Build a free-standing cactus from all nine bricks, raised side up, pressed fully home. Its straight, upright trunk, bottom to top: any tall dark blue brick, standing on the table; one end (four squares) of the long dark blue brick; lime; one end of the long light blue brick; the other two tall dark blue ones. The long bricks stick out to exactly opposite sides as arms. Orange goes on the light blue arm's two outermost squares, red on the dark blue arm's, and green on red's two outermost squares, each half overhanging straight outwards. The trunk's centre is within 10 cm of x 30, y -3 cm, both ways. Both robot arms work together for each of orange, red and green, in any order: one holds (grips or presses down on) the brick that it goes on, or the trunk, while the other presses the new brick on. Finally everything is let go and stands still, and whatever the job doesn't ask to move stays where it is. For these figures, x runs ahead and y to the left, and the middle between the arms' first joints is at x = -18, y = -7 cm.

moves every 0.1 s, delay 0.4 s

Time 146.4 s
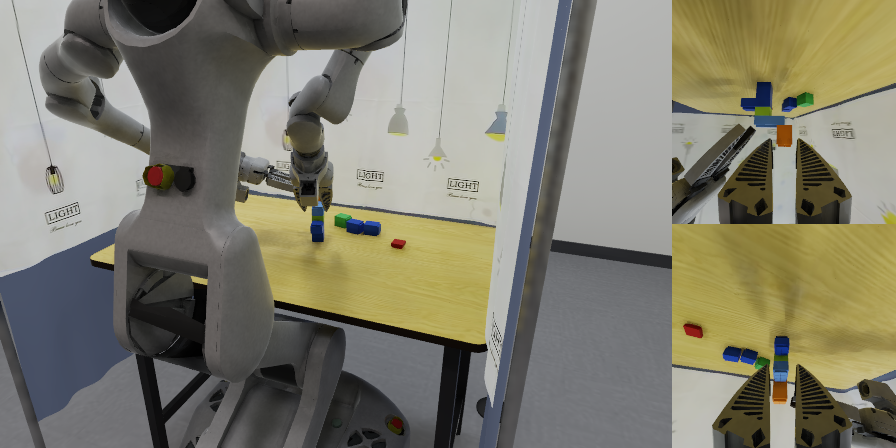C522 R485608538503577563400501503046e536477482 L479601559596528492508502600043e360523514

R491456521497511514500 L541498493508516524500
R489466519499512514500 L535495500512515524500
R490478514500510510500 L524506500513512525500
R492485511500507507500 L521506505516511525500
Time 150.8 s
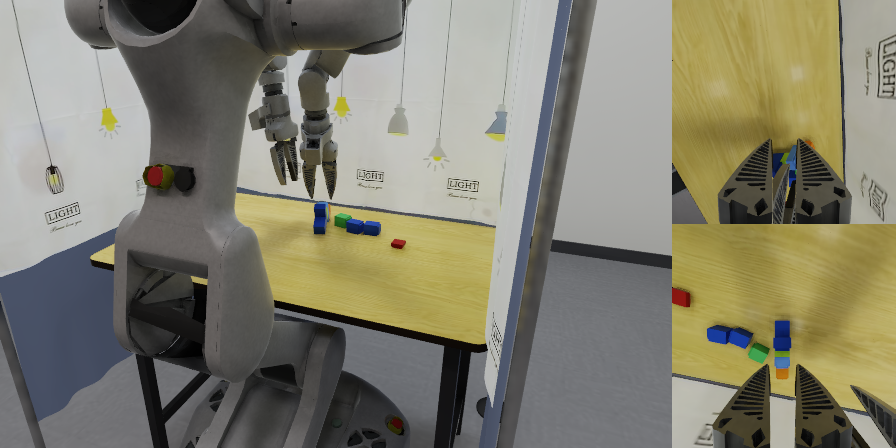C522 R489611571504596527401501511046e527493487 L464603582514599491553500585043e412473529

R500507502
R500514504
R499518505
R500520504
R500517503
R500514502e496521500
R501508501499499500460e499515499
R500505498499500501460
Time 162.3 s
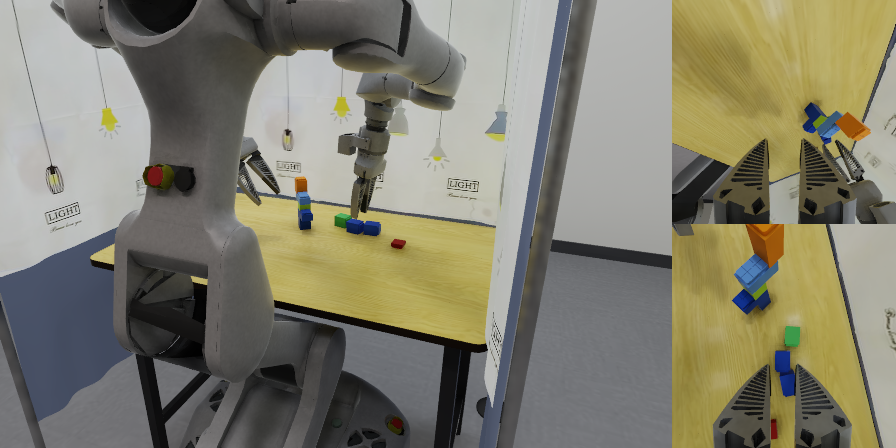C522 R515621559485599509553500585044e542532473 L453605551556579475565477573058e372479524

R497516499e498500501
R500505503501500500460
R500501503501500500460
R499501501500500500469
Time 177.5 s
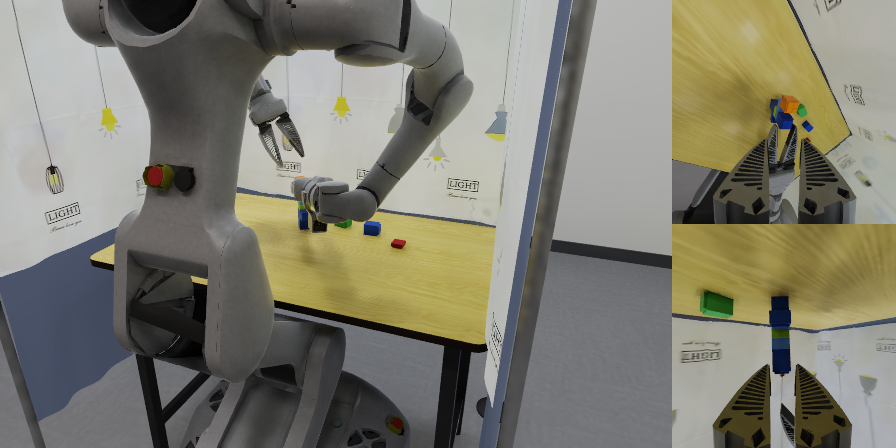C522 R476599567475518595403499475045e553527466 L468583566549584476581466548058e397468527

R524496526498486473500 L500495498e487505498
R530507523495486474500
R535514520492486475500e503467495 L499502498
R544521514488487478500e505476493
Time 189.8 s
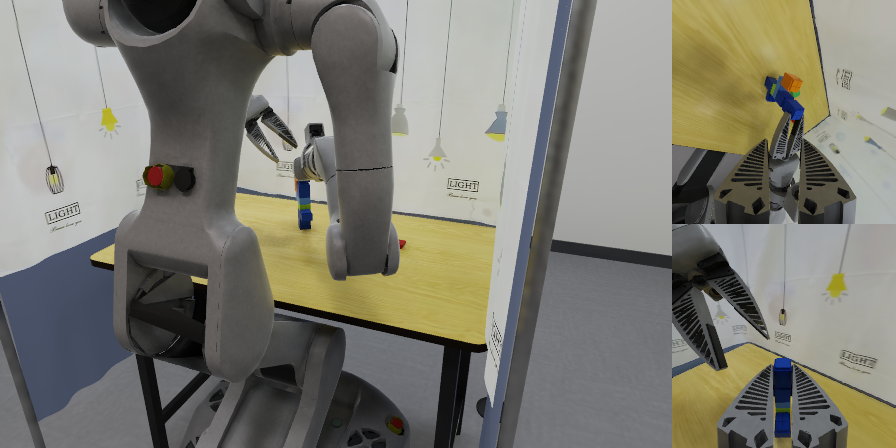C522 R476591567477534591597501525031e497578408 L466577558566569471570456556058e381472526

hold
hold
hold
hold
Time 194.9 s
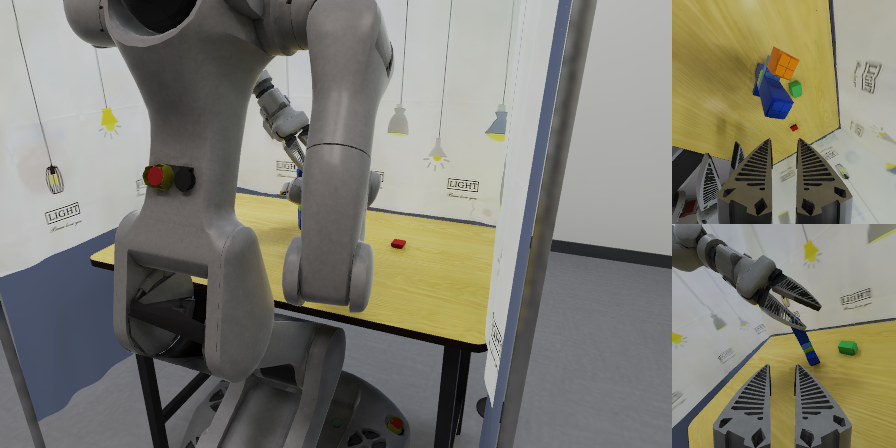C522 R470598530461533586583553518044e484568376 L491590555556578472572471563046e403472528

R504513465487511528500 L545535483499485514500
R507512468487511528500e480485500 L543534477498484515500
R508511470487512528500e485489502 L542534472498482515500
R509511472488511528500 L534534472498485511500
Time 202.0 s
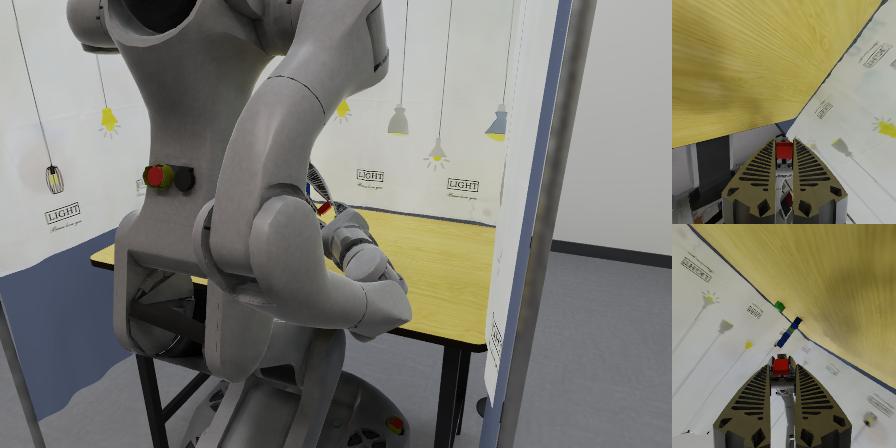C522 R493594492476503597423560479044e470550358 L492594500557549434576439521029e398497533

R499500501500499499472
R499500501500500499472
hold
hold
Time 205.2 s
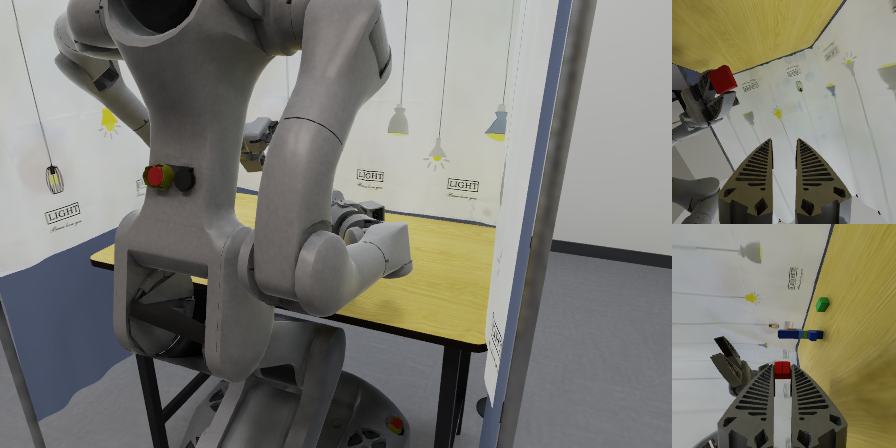C522 R483592515463505593503600495029e477563370 L487558528595491470525466591043e370509524

R477511518508489472490 L471542533490485504500
R484514522507490471490 L471544531491486504500
R489517524506491471490 L471545528491487505500e493519488
R500518529505494470490 L481542524493490505500e495517490
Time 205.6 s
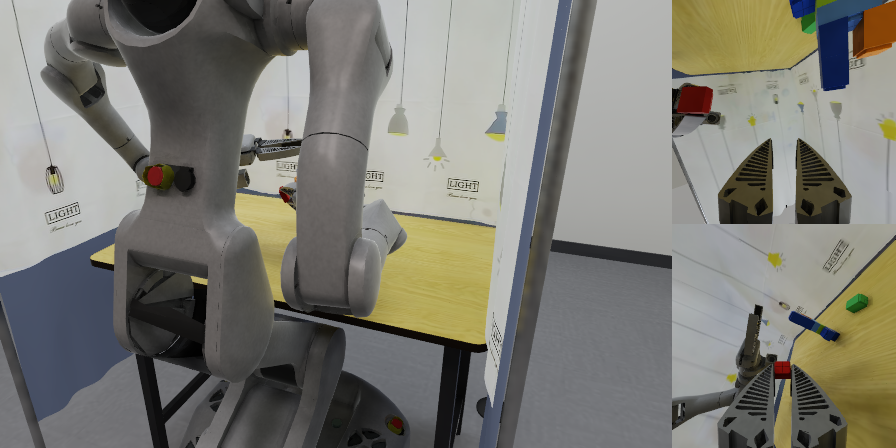C522 R468593521450509586539591513029e487567372 L477569546599489496502485599043e364517519

R507517532505496469490 L487545521493491506500
R518512538504499469490 L501528511496495503500
R527508542503501469490 L511509505
R537499544503505470490 L509501501
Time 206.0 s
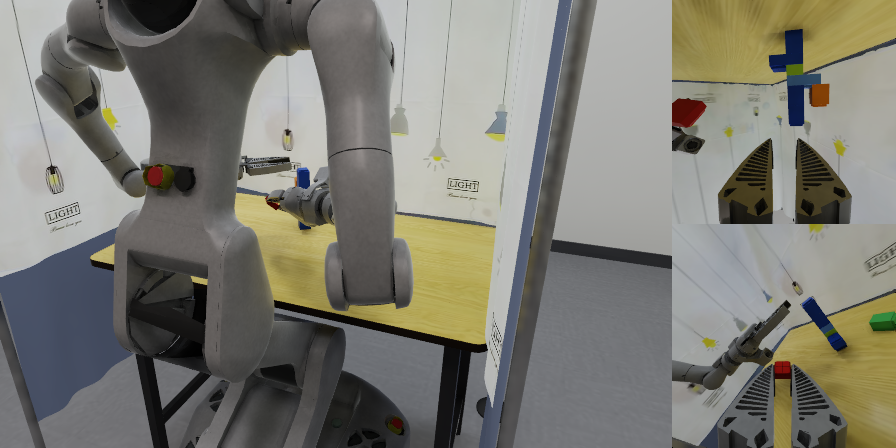C522 R460601530444526579571563529029e499573380 L466586562598496519481497598043e363523516

R543493545503507472490 L504501500
R533499534502506481490
R522509523502505489490 Le494500496
R511517509500503495490 Le494500495
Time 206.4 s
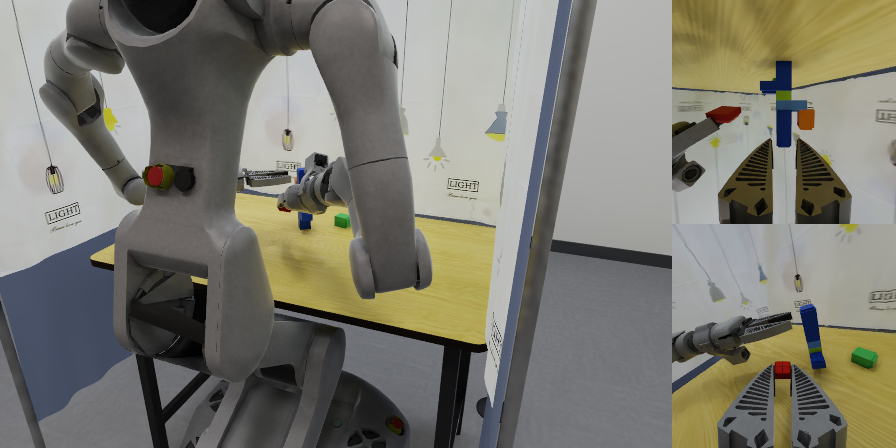C522 R467608544460545580591526531029e506577393 L466595566597500525475501597043e364527515

R504515504 L497507494
R502508502 L500501497
R502503501 L502495501
L501496502
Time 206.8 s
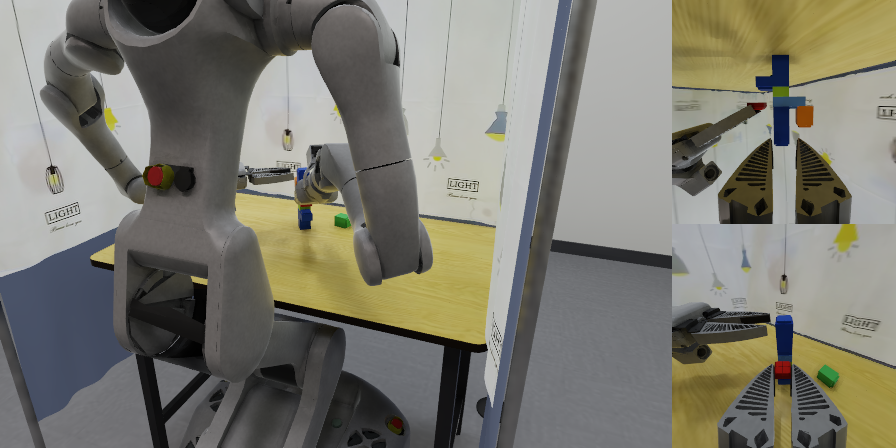C522 R478610555477550584597503525029e508578403 L467594568597500525475500597043e364528515

hold
hold
hold
hold
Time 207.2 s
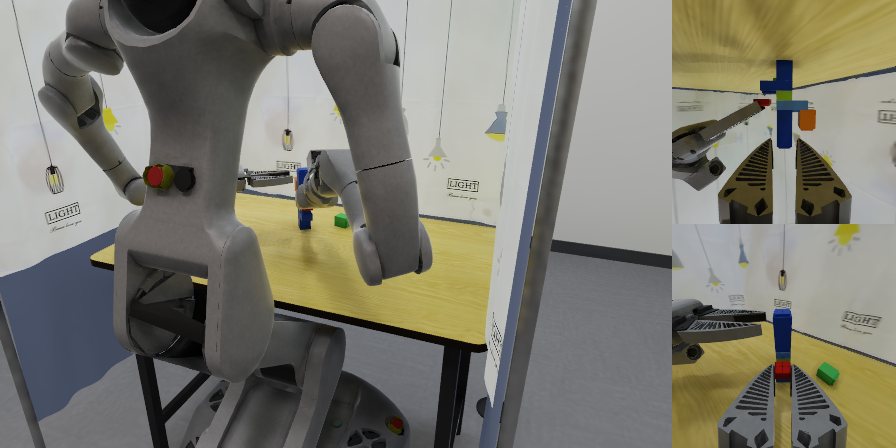C522 R478612556478550584597502524029e508578403 L466594566597500525475501597043e363528514

hold
L508500502
L515500504
L520498507
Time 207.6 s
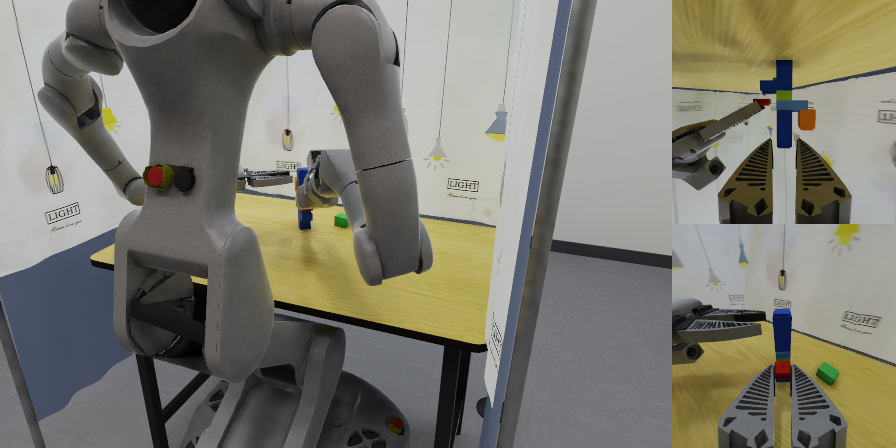C522 R478612556478550584597502524029e508578403 L466595566597500525475501597043e363528514

L520497507
L517497506
L514497506
L508498505501500500460
L504498503501500500460
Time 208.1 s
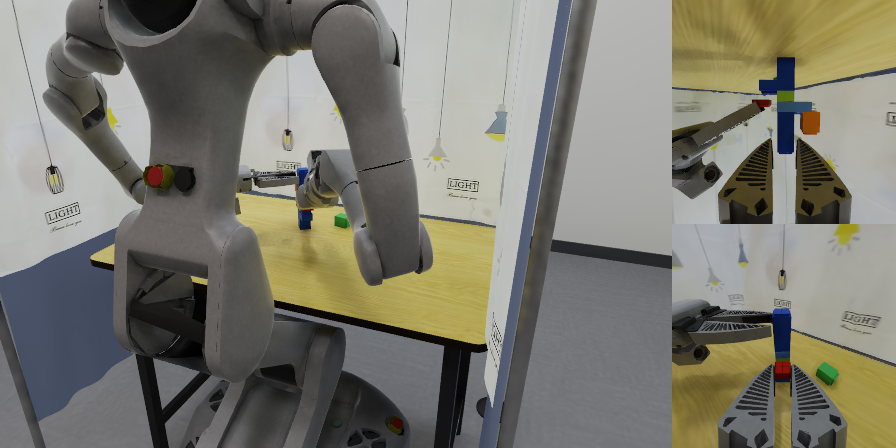C522 R479612556478550584597502524029e508578403 L471595567597501524475501597043e365529515

L501498502501500500468
L501498502500499500468
L501498503500499500468
L500498502
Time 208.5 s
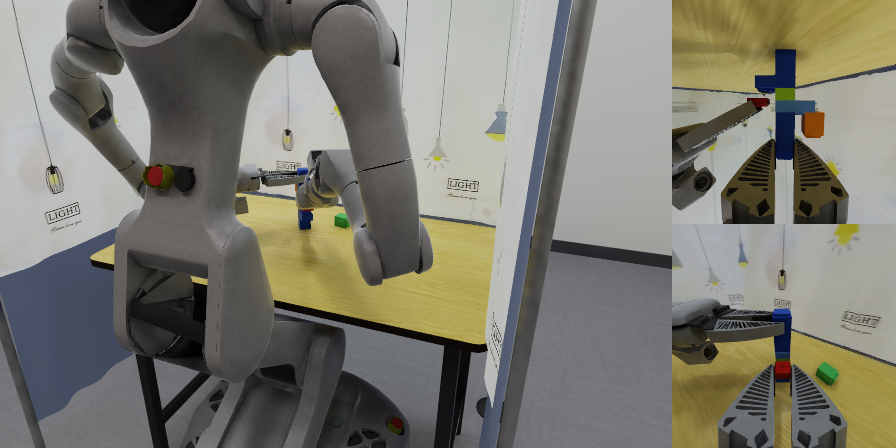C522 R479612556478550584597502524029e508578403 L476595568597501524476501597032e367529516

hold
hold
hold
hold
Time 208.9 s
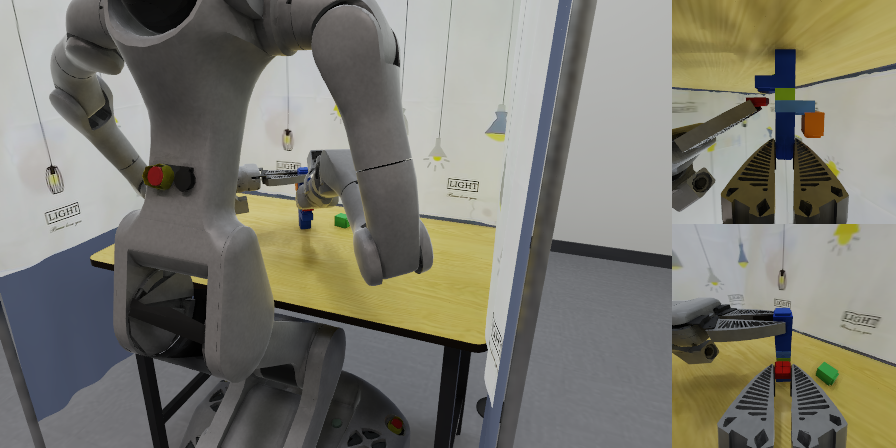C522 R479612556478550584597502524029e509578403 L476595568597501524476500597032e367529516

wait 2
R501503500501499500490
R502505500501498500490
R502507499
R502505499
R501503500
R500502500
R500502499
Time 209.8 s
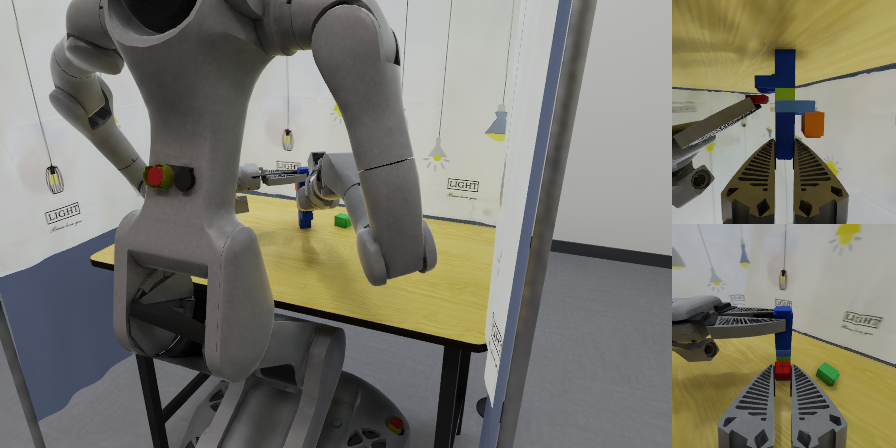C522 R479613556477550584597501526029e510578403 L476594569597501525475500597032e367528516

hold
R500502499
R500503499
R500503499
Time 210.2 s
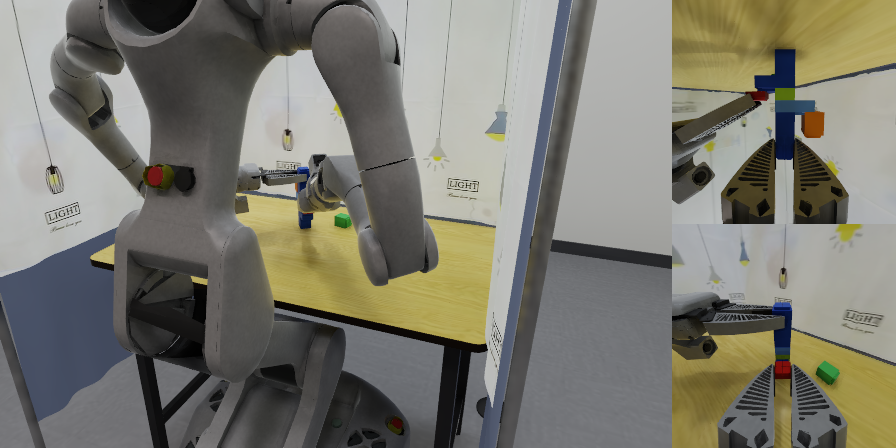C522 R479615556477550584597501526029e510578403 L476595569597501525475500597032e367528516

R500502499
R500501499
R499501498
R499502498
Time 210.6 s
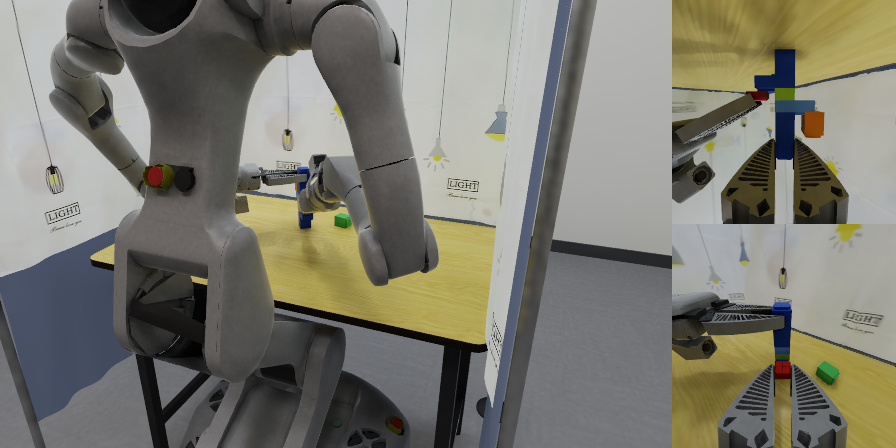C522 R479615556477549584597501526029e510578403 L476595569597501525475500597032e367528516

R500501499
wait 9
R500501500
R500502500
R500503500
R500504500
R500503500
R499502499
hold
hold
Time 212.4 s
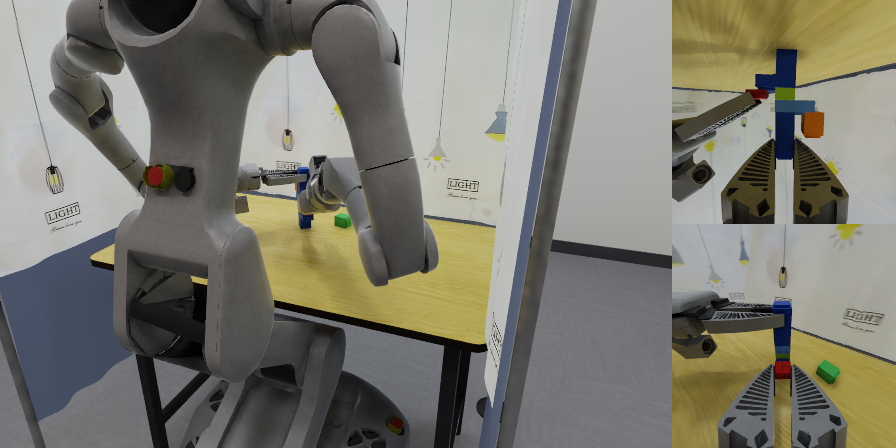C522 R479615556477550584597502526029e510578402 L476595569597501525475500597032e367528516

R500499500
R500497500
R499495500 L500500501
R499494500
R500495501 L500501502
R500495502 L500501502
R500496502 L500500501
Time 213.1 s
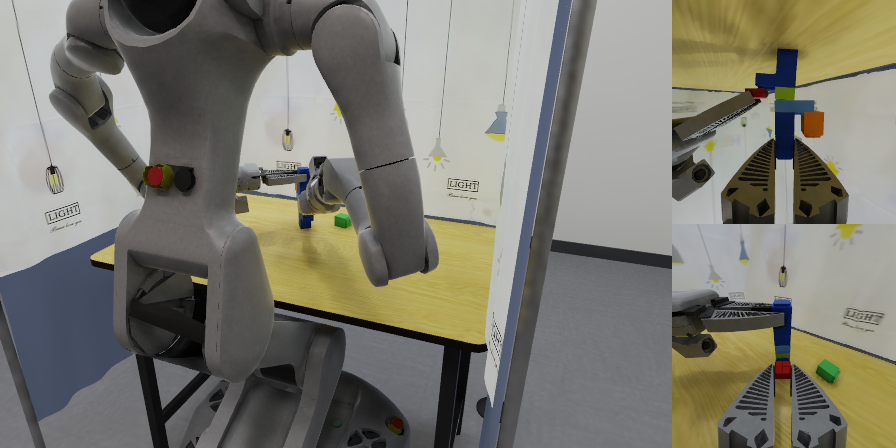C522 R479616556477550584597502526029e510578402 L476595569597501525475500597032e367528516

R501496502 L500500501
R501496502
R500496502 L500501501
R500497502
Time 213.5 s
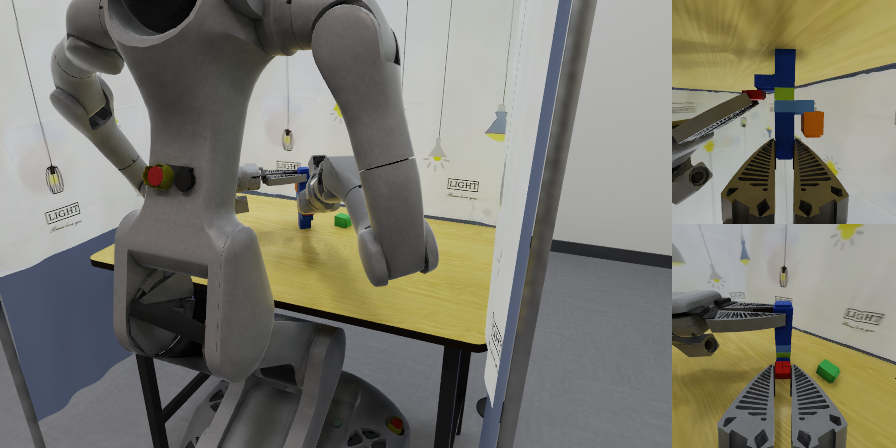C522 R479615555477550583597501526029e510578402 L476595569597501525475500597032e367529517

R500497501
hold
hold
hold
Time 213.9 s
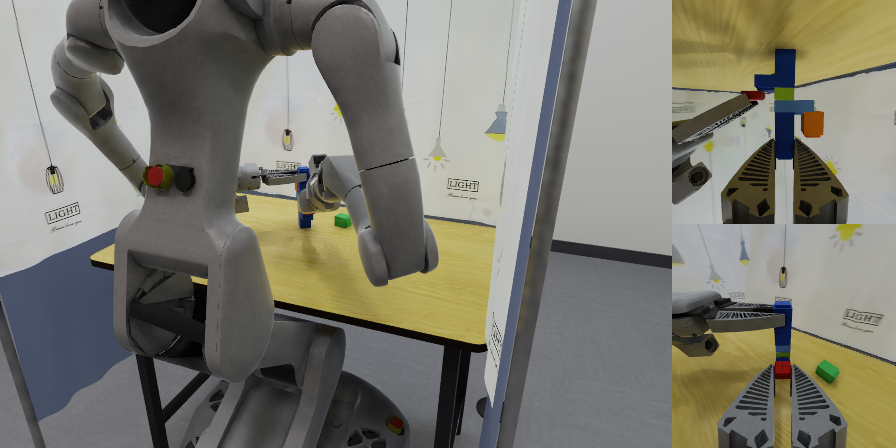C522 R479615556477550584597501526029e510578402 L476595570597501525475500597032e368529517

hold
hold
R500500501
R500500502
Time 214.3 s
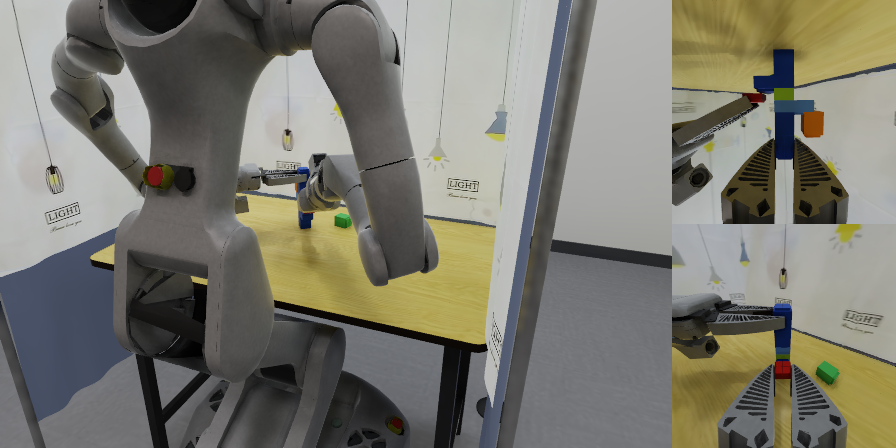C522 R479614556477550584597502526029e510578402 L476595570597501525475500597032e368529517

R499501501
R499503501 L500501500
R499503500
R499502500
hold
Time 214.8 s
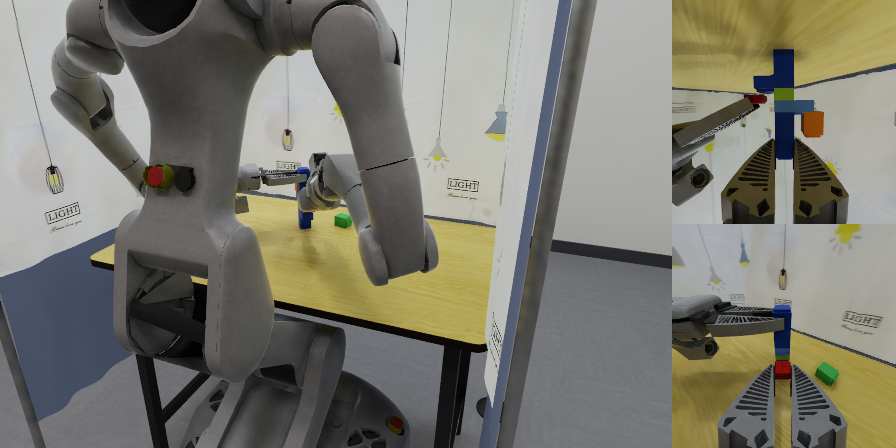C522 R479614556477549584597501526029e510578403 L476595570597501525475500597032e368529517

hold
hold
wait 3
R498500500499500499490
R498500500498501498490
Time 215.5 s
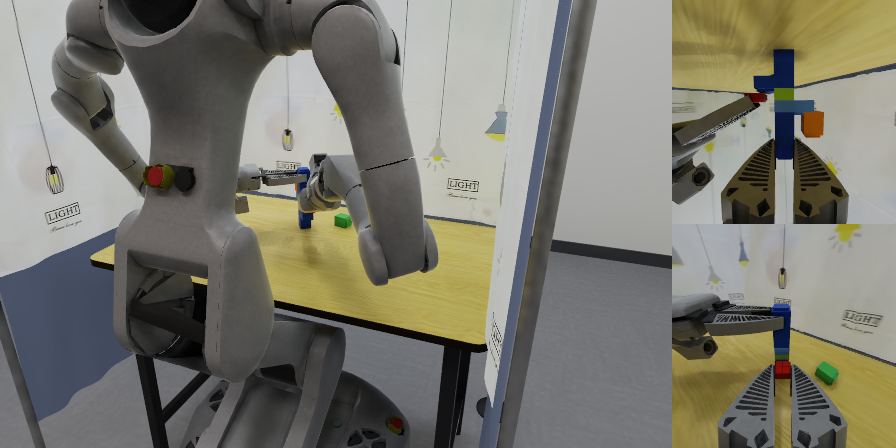C522 R480614557477550584597501526029e510578403 L476595570597501525475500597032e368529517

hold
R500499501
hold
R501501501
hold
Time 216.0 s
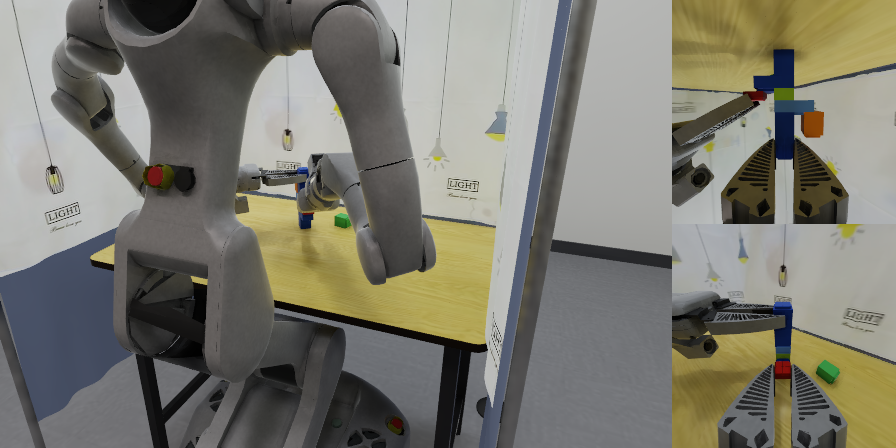C522 R479615556478551583597501525029e510578404 L476595570597501525475500597032e368529517

R501502500
R501502500
R501502500
R501502500
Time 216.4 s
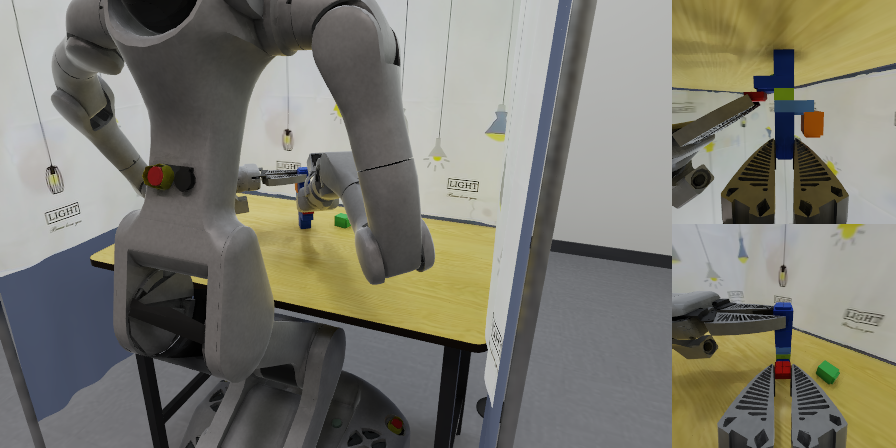C522 R479615556478551583597501525029e509578404 L476595570597501525475500597032e368529517

R500502500
hold
hold
hold
R501501499
R501500499
hold
hold
hold
R501501499
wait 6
R500501500
R500502500
R500502500
R500503500
R500503500
R500501500
hold
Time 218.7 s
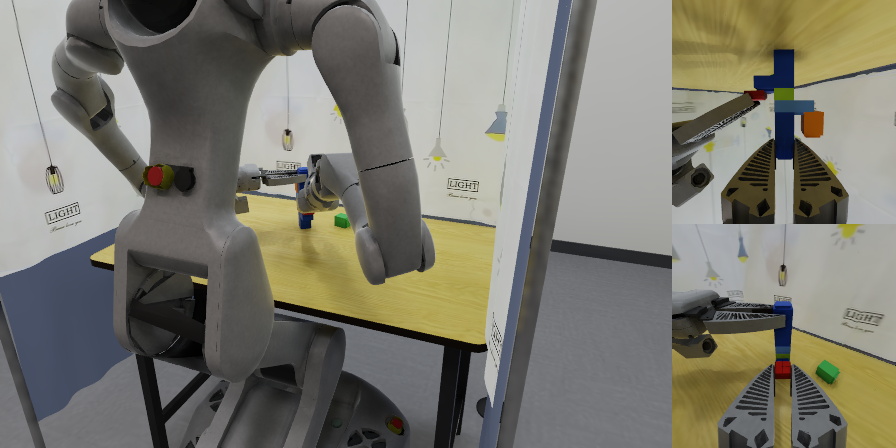C522 R479615557479551583597500525029e509578404 L476595570597501525475500597032e368529517

hold
R500501500 L500501500
hold
R500501500
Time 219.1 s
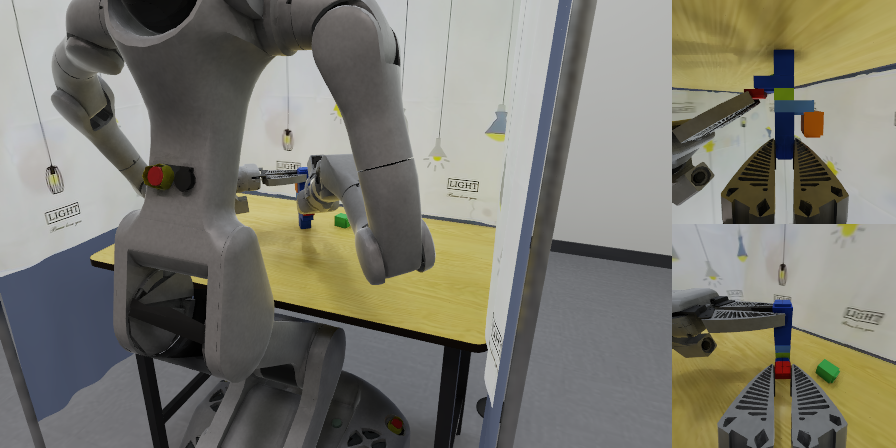C522 R479616557479551583597500525029e509578404 L476595570597501525475500597032e368529517

R500502500
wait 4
R500500500500500500518
R501499500500500500518
R500499500500500500516
R500498501
R499484501
